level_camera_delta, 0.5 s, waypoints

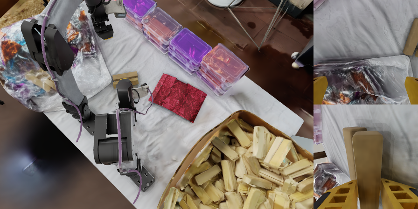R -146 868 336, -15 59 79, 11 81 -58, 24. L -211 692 523, 4 100 2, 30 1 -95, 93. Camera 893, 0 96 26, 100 0 0

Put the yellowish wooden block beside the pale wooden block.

R500500503498501501513 L500500500
